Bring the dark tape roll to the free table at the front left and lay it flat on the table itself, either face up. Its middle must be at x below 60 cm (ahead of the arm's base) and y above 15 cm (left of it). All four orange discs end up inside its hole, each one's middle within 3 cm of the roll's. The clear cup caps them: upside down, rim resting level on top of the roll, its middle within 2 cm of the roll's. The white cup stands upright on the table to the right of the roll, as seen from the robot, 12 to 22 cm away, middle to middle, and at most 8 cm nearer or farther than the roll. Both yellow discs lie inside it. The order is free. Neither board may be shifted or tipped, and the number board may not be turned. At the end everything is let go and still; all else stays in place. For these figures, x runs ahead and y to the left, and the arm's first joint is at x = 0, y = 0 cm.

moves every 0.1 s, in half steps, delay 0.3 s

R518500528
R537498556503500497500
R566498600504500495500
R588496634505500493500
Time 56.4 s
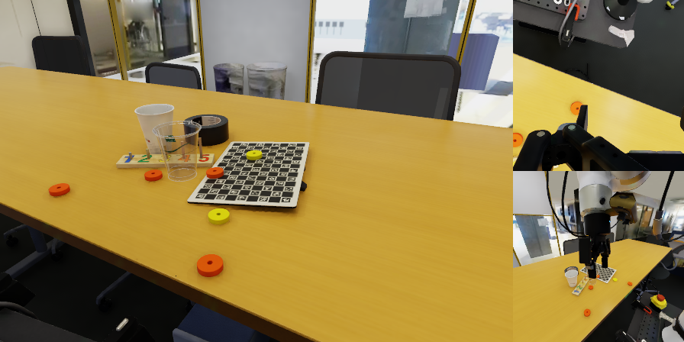C526 R391508381477596483403479514087e406430273

R601498656505498493500
R606500666505498493500
R605500670503498492500
R604498672503498491500
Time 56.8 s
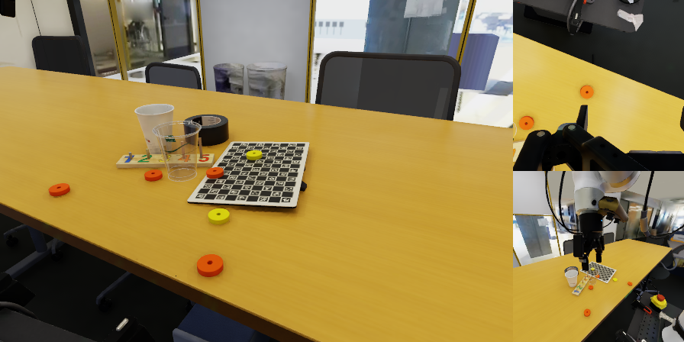C526 R398508392480597486403482515087e408429282

R602498671505496491500
R602498671505496491500
R603506669505496491500
R605512670505498491500
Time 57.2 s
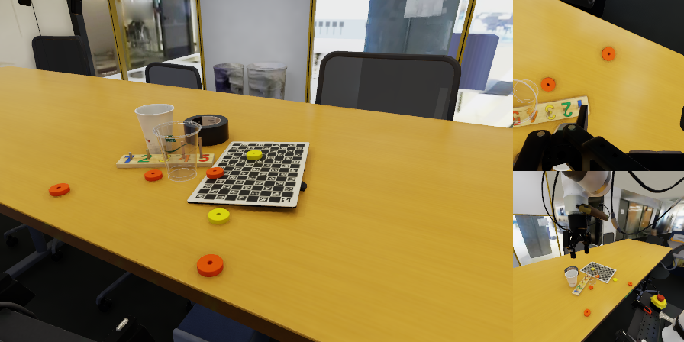C526 R413508413484598489402485515087e412429302

R602530665503498491500
R602542660503498492500
R597566650503496492500
R591584641503496492500
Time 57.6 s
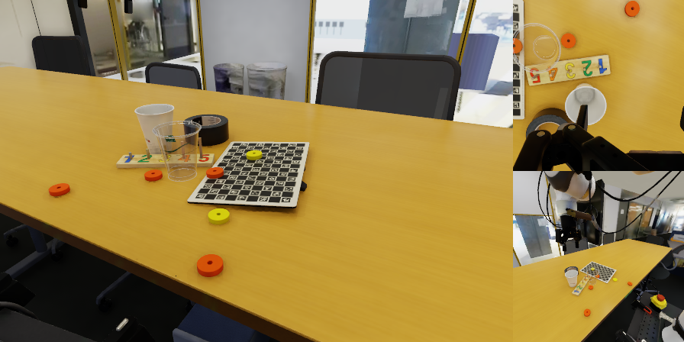C526 R427510436488599493402489515087e418436322

R580608625503496491500
R572626613505496491500
R557642595508498490500
R547650576508498490500
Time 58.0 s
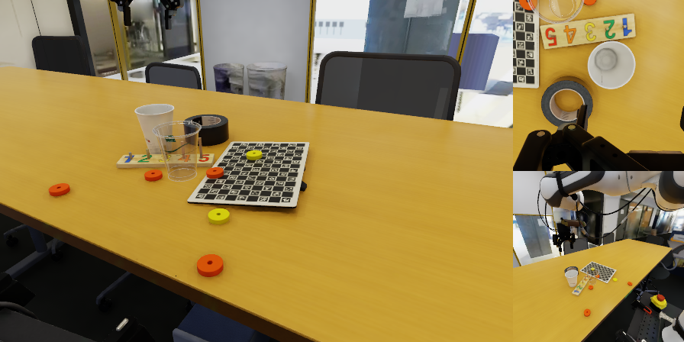C526 R440520455492600495401493515087e423448340

R535644555508498490500
R527632537508496490500
R517604523505496491500
R511582510505498491500
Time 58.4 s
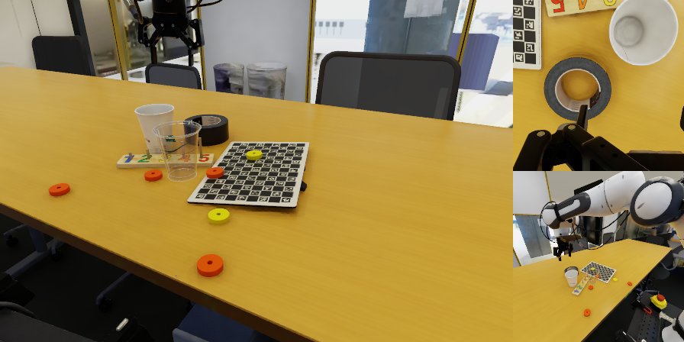C526 R448543467495600497401496515087e427460352

R507544505503498492500
R506516500502498494500
R504498499
R507492498
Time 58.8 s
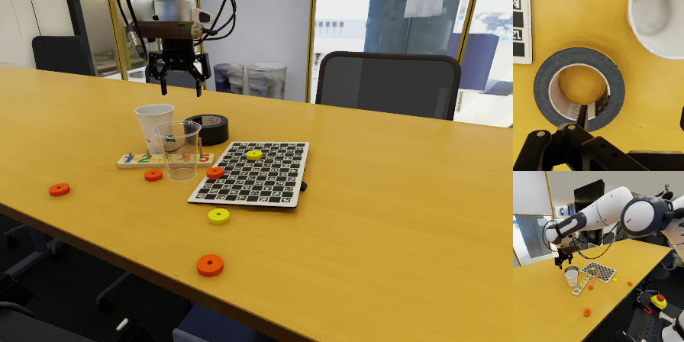C526 R450559471497600499401497515087e428467356

R507494498
R507494498
R505494498
R501494496
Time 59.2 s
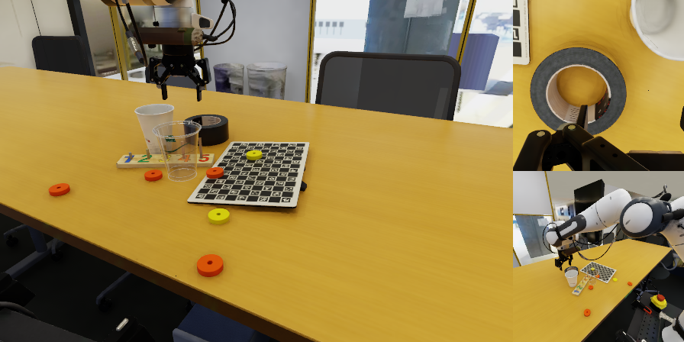C526 R450562471498600499401498515087e428468357

R499494496
R498496493
R500498494
R499500496
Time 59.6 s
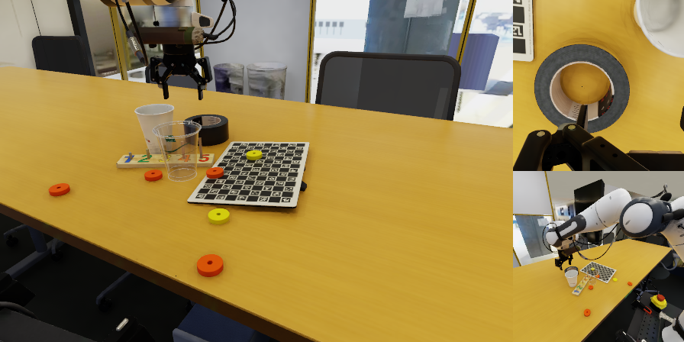C526 R450562472500600500401500514087e427467357

hold
hold
hold
hold
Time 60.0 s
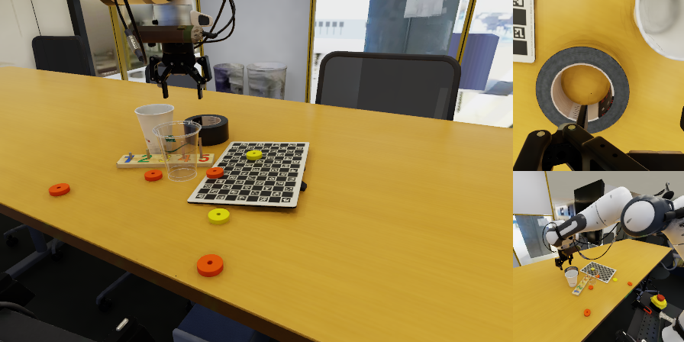C526 R450561471500600500401500514087e427466356

R505532508500500500467
R510562514500500500467
R511590517500500500469
R511610517500500500478
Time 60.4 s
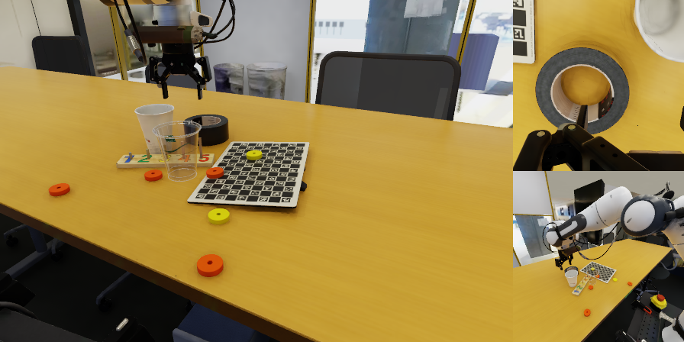C526 R450562471500600500401500514086e427467357

R507602515502500501487
R505586515
R504554512
R504526512
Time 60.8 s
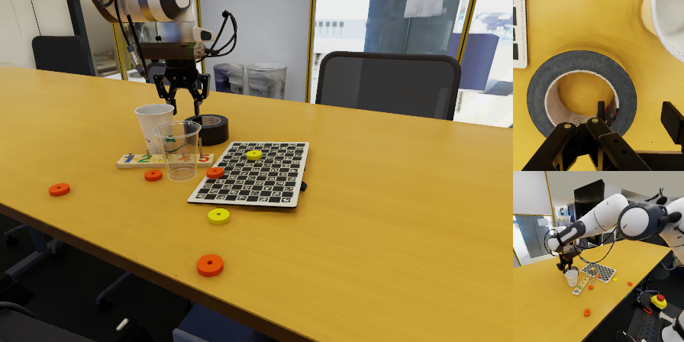C526 R451572471500600500401500514056e427470359

R505510510
R505504510
R505504510
R505504510
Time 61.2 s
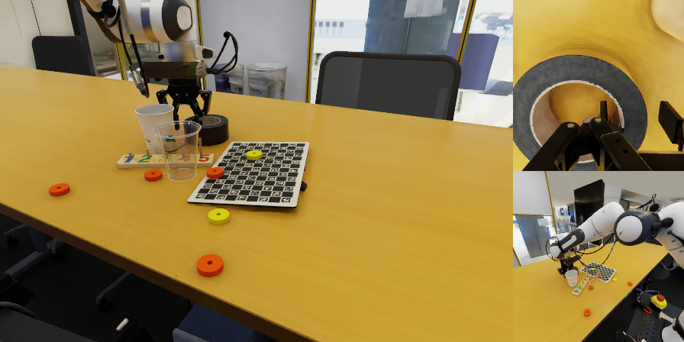C526 R451580472500600500401500514054e428474361

R505504510
R503504510
R503506510
R502506507
R501506504
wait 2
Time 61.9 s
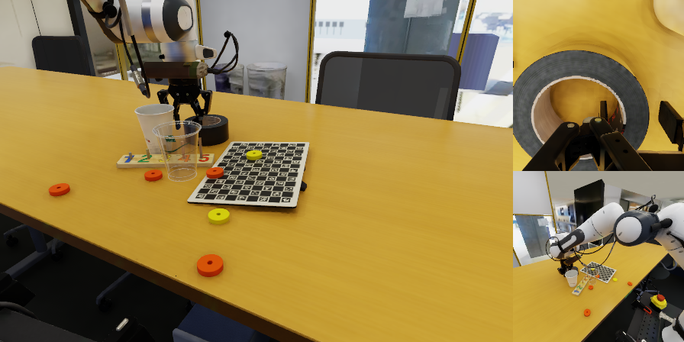C526 R452580472500600501401500514054e428475361

R497496497
R497496497
R496496494
R496498494
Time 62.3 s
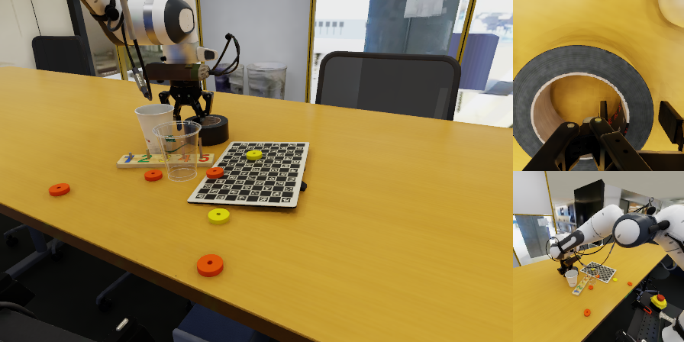C526 R452581473500600501401500514054e428476361

R497498497
R497498497
R499498497
R499498497
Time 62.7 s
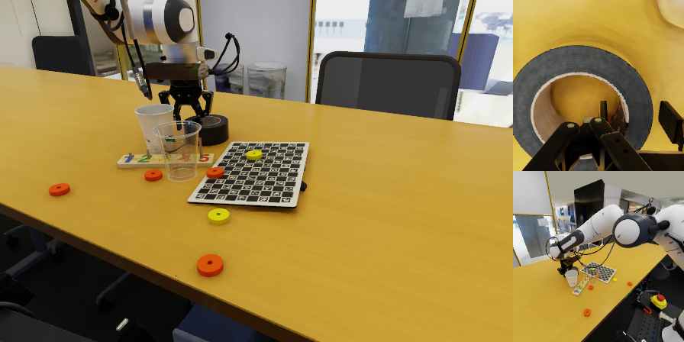C526 R452581473500600501401500514054e428476361

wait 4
R499498497500500500460
R499498497500500500460
R499498497500500500460
R499498497498500499460
R499498497498500499467
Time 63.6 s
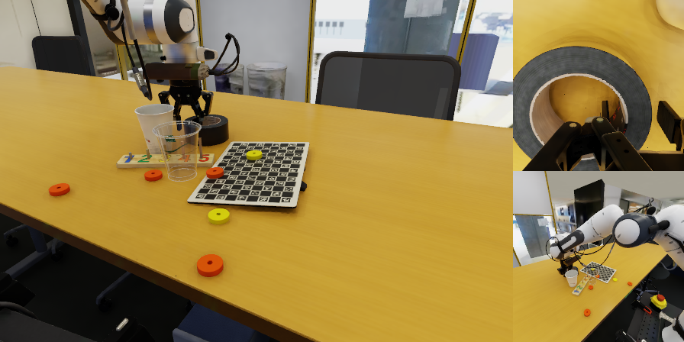C526 R452581473500600501401500514046e428476361

R499500497500500500473
R498502499500500500474
R499504502500500500474
hold
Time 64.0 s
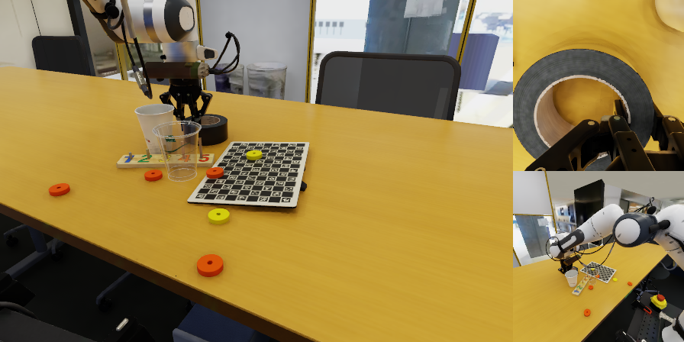C526 R452580473500600500401500514026e428476361

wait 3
R499474502
R499444502
R499390502
R499344502
R494310498
R488296493
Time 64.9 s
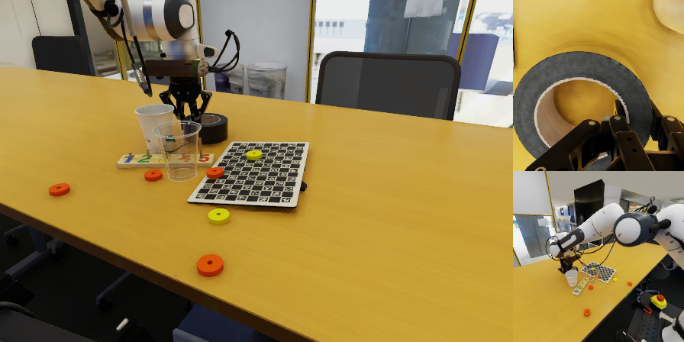C526 R452579473500600500401500514025e428475361

R460308475
R436326460
R403360439
R379388418
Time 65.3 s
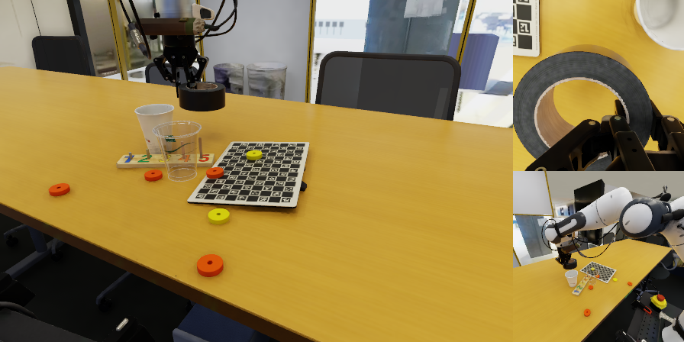C526 R451554472500600500401500514025e427466356

R362420399
R356440386499506497490
R354458379501506498490
R358470381503506497490
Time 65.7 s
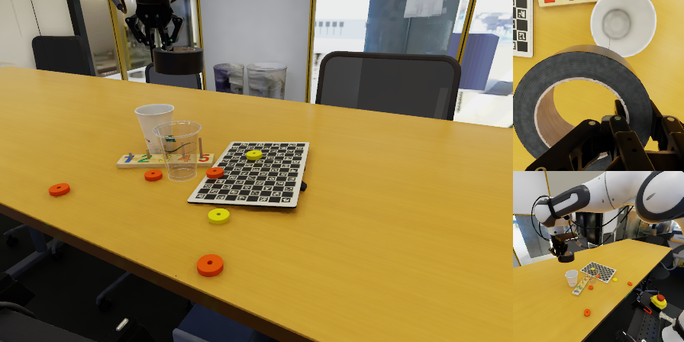C526 R440535468499600501401499512025e422456350

R360486381503508497490
R364496383506508496490
R366512388506508496490
R369526391508508496490
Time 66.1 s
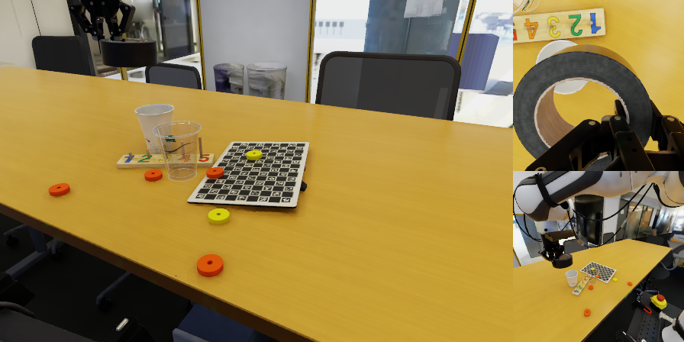C526 R413528453498600498401499511025e414443335

R377550400508508496490
R385568407507506498490
R404592423507506498490
R422606438507506498490
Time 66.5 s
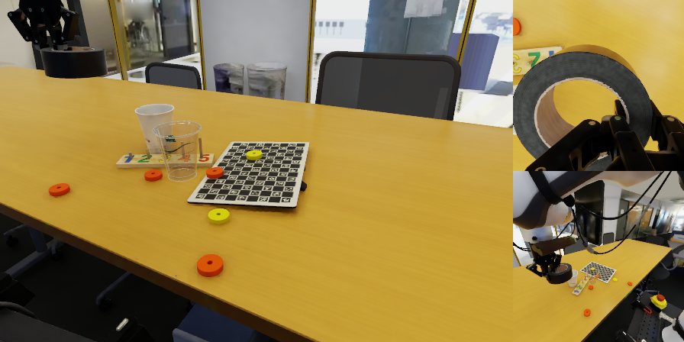C526 R390532437499600497401499511025e409436324

R445614457507508498490
R463618472508508496490
R478614490508506496490
R485608501505506498490
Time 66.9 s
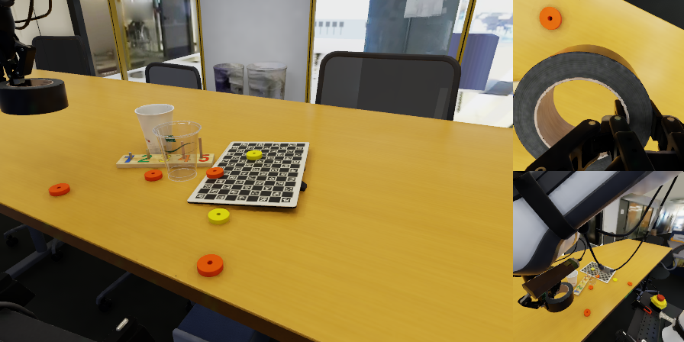C526 R373547424499600497401499511025e406435321

R490596511505506498490
R492586516505506498490
R495570519507504498490
R497560520507504498490
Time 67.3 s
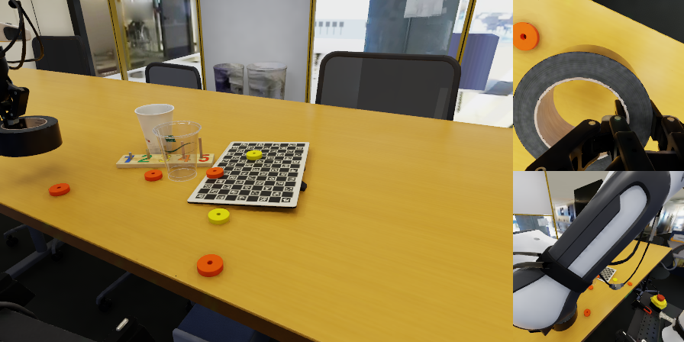C526 R369565419499600498401500512025e404437326

R499544521507504498490
R501532520507506498490
R501516520507506498490
R501506520507504498490
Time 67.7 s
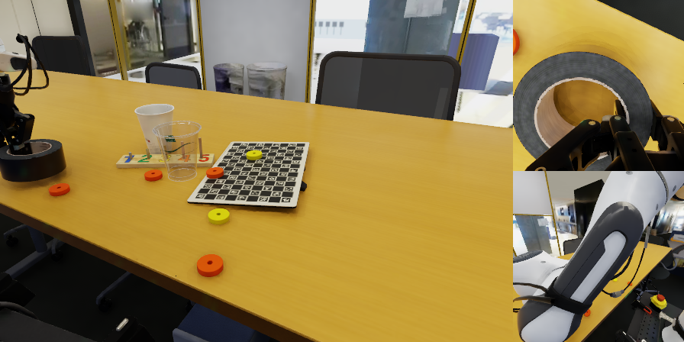C526 R368577419499600498401500512025e404441332

R501506520505504498490
R502506518505504498490
R502506518505504498490
R502506518505504498490
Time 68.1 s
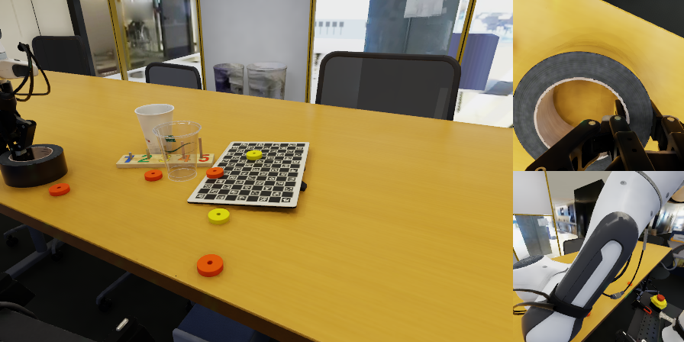C526 R368580419499600498401500512025e403442334

R503506516
R502504513
R500504511
R501502509
R499502508
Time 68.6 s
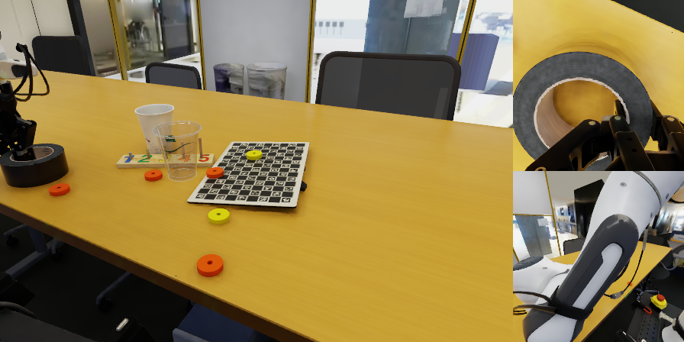C526 R369580420500600500401500514025e403442334

R500502506
hold
hold
hold
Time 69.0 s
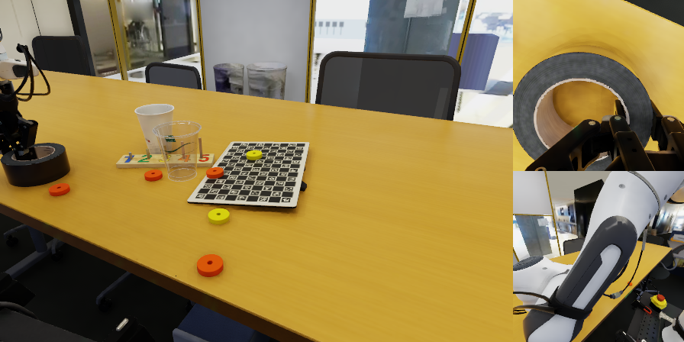C526 R369580421501600501401501515025e403442334

hold
hold
R499500497499498502523
R499500497499498502523
R499500497499498502523
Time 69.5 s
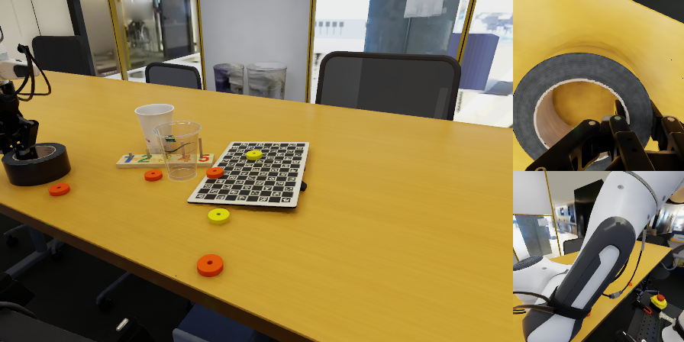C526 R369580422501600501401500515025e403443335

R499498497499498502516
R501494498500500500507
R501492498
R501492496
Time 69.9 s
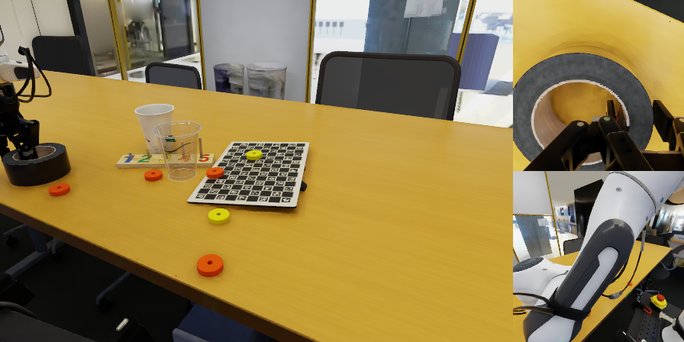C526 R369581422500600501401500514045e403443335

R502492494
R502494494
R502494494
R502494494
R502494494
R502458494
R501424492
R512374483497492501500
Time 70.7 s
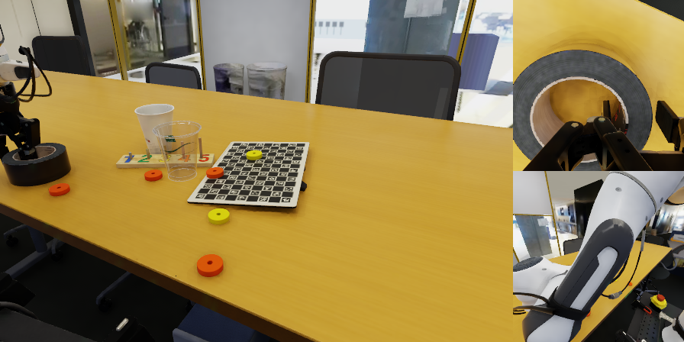C526 R368581422500600501401500514048e403443335

R521338478497484501500
R560346452497476501500
R593368430498472499500
R627424401500472500500
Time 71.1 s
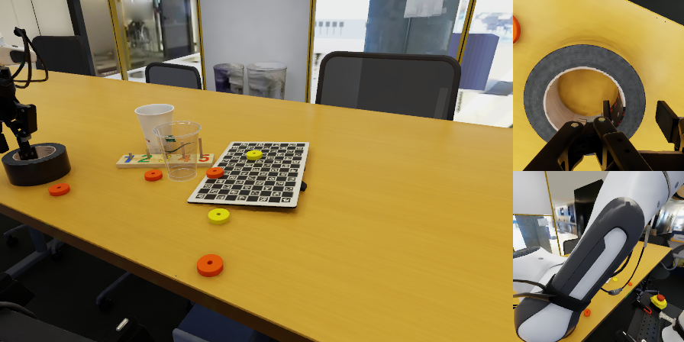C526 R369571422500600501401500513048e404439329

R648470385500472500500
R639530386500474500500
R621570399500474500500
R573610433501482503500
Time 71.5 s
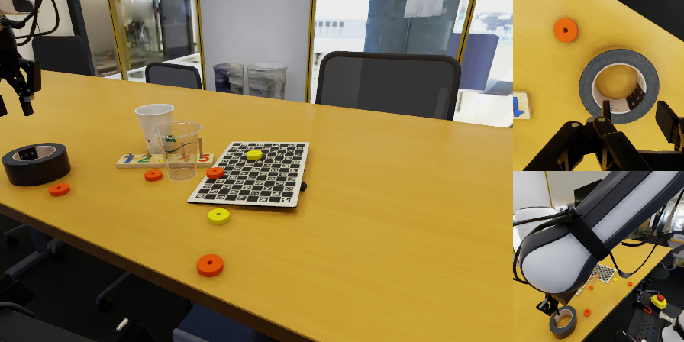C526 R382551415500600501400500500048e407432312

R534634464501488503500
R507626486503494503500
R497614501
R498578510
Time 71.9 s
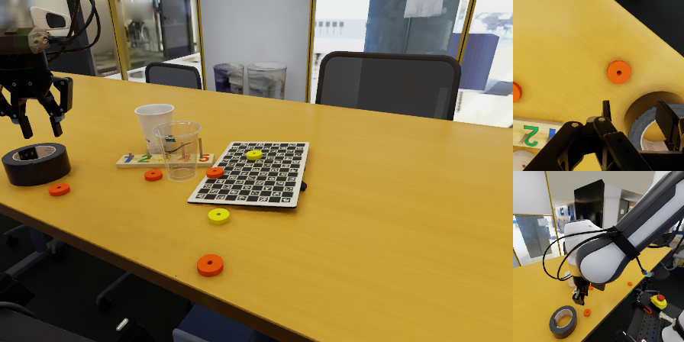C526 R399558402501600499401501489048e410429303

R502546513
R503522514
R505508515
R505506515
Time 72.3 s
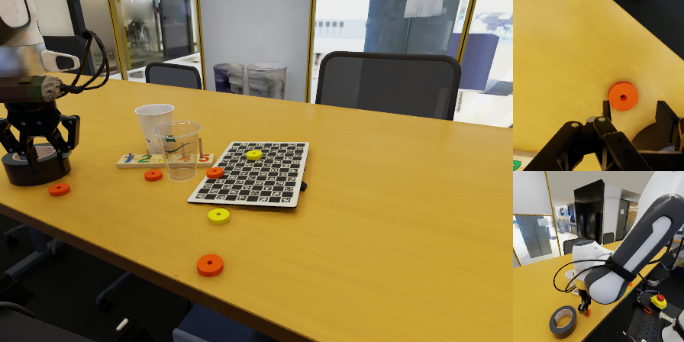C526 R400574399499600499401499488048e410431312

R504506512
R503506510
R502506507
R500504506
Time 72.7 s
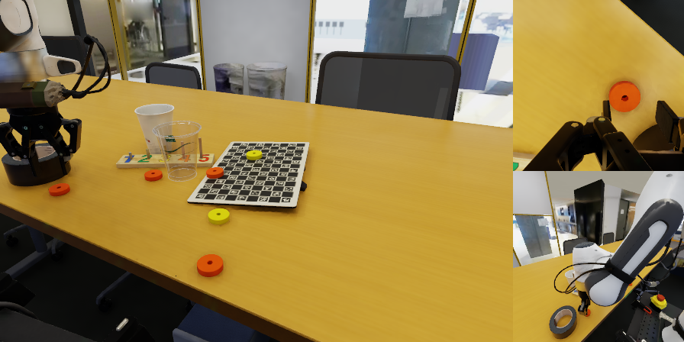C526 R400576399499600500401499487048e410432313

R499502504
hold
hold
hold
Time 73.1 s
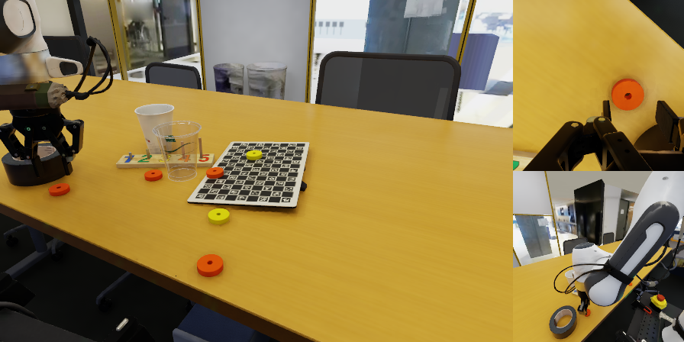C526 R400576400499600501401500486048e410432315

hold
R499518497498500499506
R498540495499502497506
R497550497
R497556497
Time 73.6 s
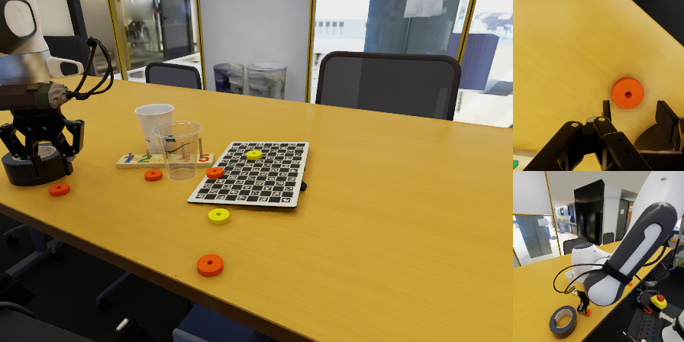C526 R400577401499600501401500486049e410432316

R497540497
R498524499
R497508501
hold
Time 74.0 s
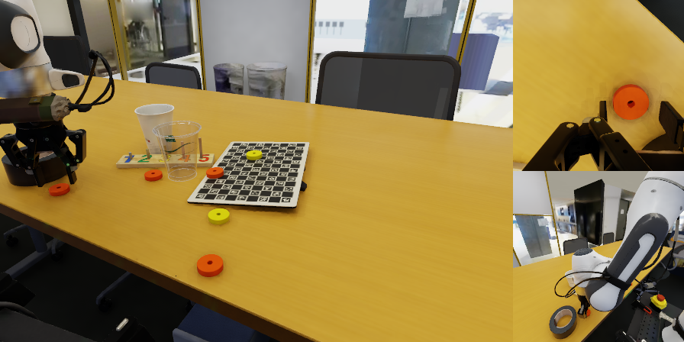C526 R400583400500600500401500486054e411434320

hold
hold
hold
hold
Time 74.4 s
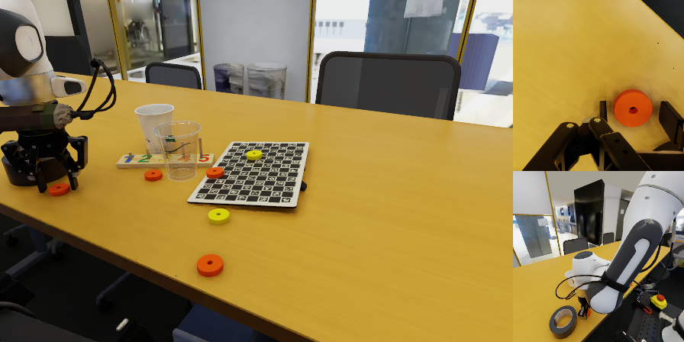C526 R400585400500600500401500486054e411435322

hold
R496500499500500500460
R498500499500498500460
R499500497500498500460
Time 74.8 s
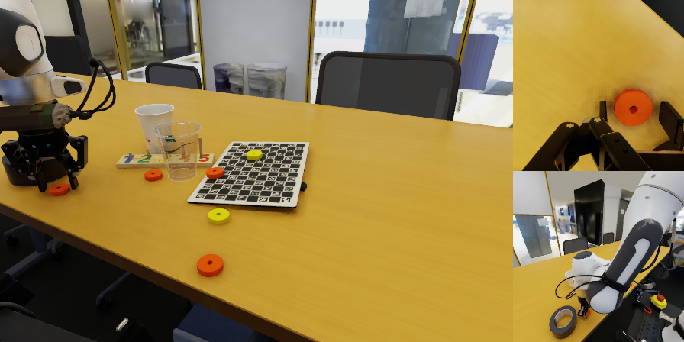C526 R400585400500600500401501487054e411435322

R501500498500500500460
R501500498500500500465
R501500498500500500465
R501500498500500500465
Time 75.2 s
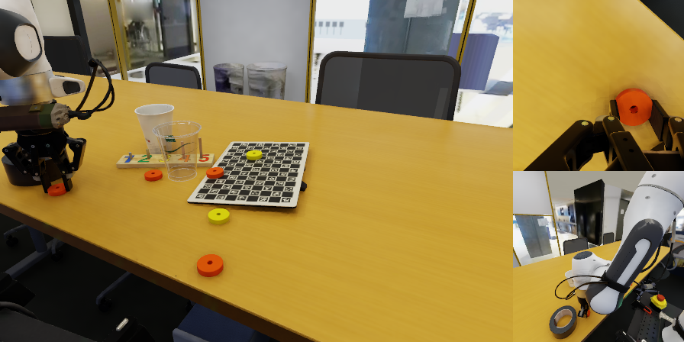C526 R400585400501600500401501487035e411435322

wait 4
R501464498
R500428500
R495376502
R487334506
R465316521
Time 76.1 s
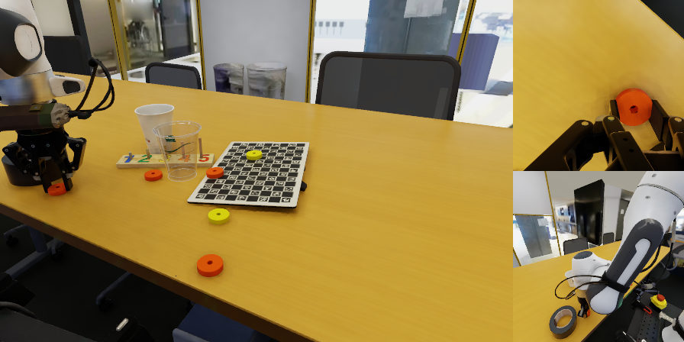C526 R400584401501600500401501487035e410434320

R445316533
R420370556499496504490
R403424575496498505490
R401498579494500504490
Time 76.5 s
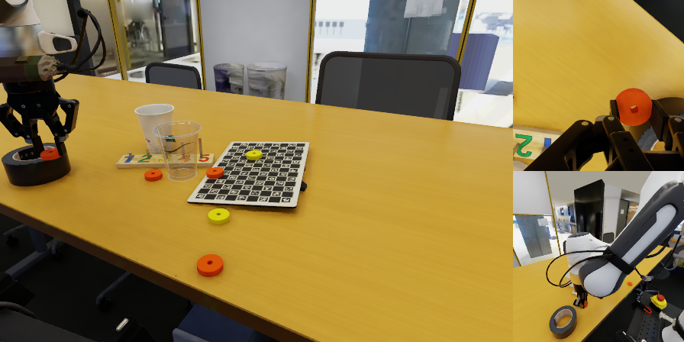C526 R399564404502600501401502488035e410430309

R408552579492500505490
R433592561490500503490
R460612547493502502490
R478610532
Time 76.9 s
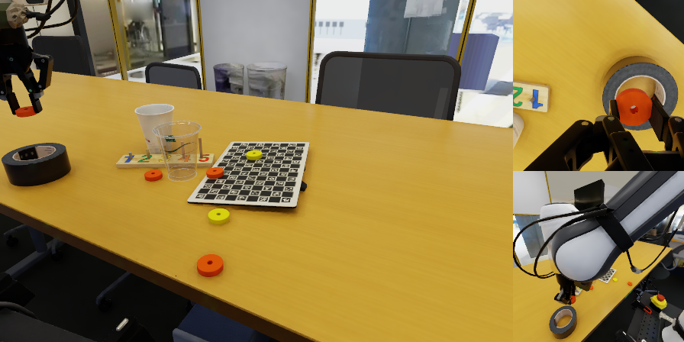C526 R387550413501600504401502486035e408430307

R486598522
R489580517
R493566514
R495550513
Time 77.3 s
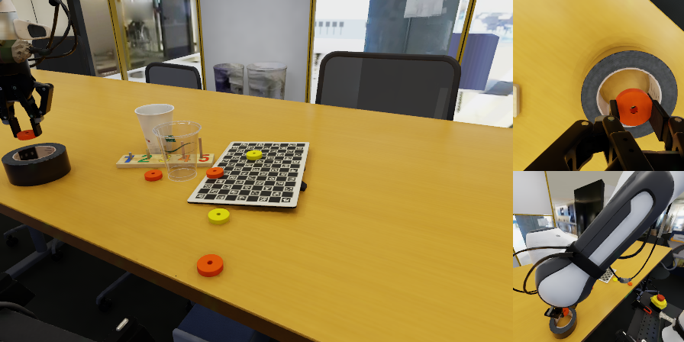C526 R381565418500600501401501487035e407435321

R495542513
R496526511
R496514511
R496506511
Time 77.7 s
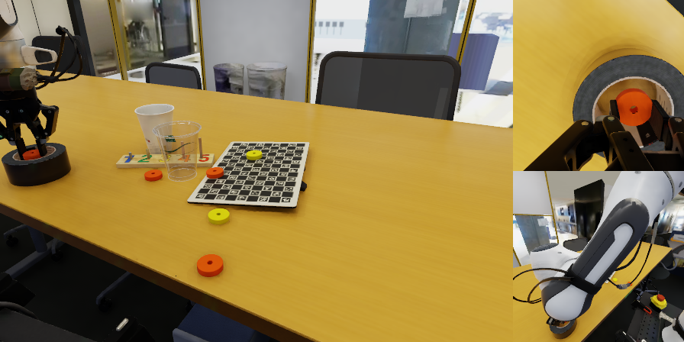C526 R381575419500600500401500487035e407438328

R496502511
R496502511
R497502508
R498504506
